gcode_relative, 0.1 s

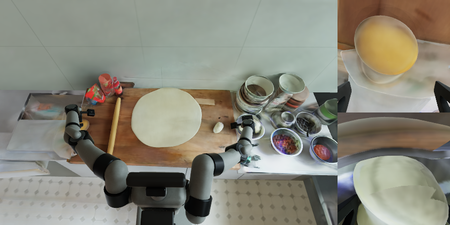R 489 -570 -3, 23 -37 -90, 97 6 23, 77. L 459 561 102, -4 23 -97, -95 -31 -3, 89. Camera -129 -49 1236, 51 2 -86, 2 -100 -1

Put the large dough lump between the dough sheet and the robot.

T1 G91 G1 X-0.3 Y-0.8 Z-1.7 A0.0 B0.0 C0.0 S78.2
T2 G91 G1 X0.0 Y0.0 Z0.0 A0.0 B0.0 C0.0 S89.9
